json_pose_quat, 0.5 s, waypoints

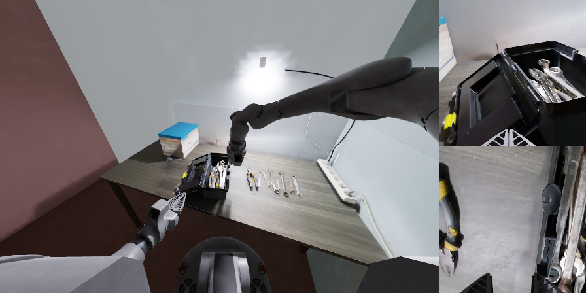R 484 -74 176, 42 -6 -91, 5 100 -5, 33. L 280 201 130, 93 -25 -28, -30 -95 -14, 0. Base. Camera -119 25 652, 86 0 -51, 0 -100 1
{"right": {"position": [0.484, -0.074, 0.176], "rotation": [0.215, 0.018, 0.976, -0.028], "gripper": 0.033}, "left": {"position": [0.280, 0.201, 0.130], "rotation": [0.037, 0.783, -0.161, 0.600], "gripper": 0.000}, "base": [0.000, 0.000, 0.000]}

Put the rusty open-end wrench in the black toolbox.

{"right": {"position": [0.544, -0.183, 0.112], "rotation": [0.218, 0.002, 0.976, 0.007], "gripper": 0.034}}
